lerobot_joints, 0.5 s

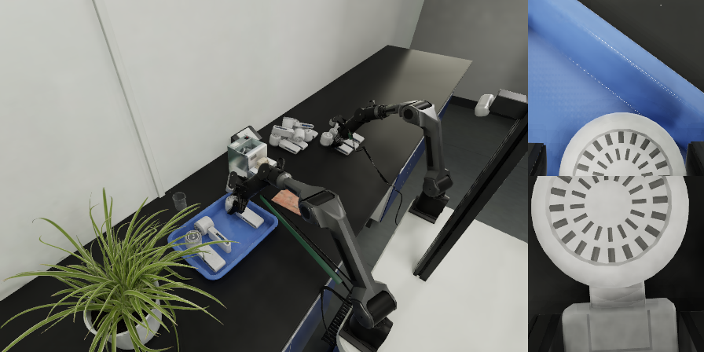R joints -19 123 -83 18 31 -33, 478 -427 39, 49 -1 -87, 0 -100 1, 45. L joints -20 143 -119 38 50 -76, 586 198 44, 57 32 -76, 57 -81 9, 65. Camera 0 741 842, 48 -60 -64, -78 -62 0
{"right_j1.pos": -19.4, "right_j2.pos": 123.3, "right_j3.pos": -83.2, "right_j4.pos": 17.7, "right_j5.pos": 30.8, "right_j6.pos": -32.7, "right_grip.pos": 46, "left_j1.pos": -19.5, "left_j2.pos": 143.5, "left_j3.pos": -118.7, "left_j4.pos": 38.1, "left_j5.pos": 49.6, "left_j6.pos": -76.2, "left_grip.pos": 67}

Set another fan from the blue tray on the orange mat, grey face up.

{"right_j1.pos": -19.5, "right_j2.pos": 123.7, "right_j3.pos": -82.1, "right_j4.pos": 18.4, "right_j5.pos": 29.6, "right_j6.pos": -33.1, "right_grip.pos": 59, "left_j1.pos": -19.5, "left_j2.pos": 142.6, "left_j3.pos": -118.9, "left_j4.pos": 37.5, "left_j5.pos": 49.4, "left_j6.pos": -75.3, "left_grip.pos": 14}
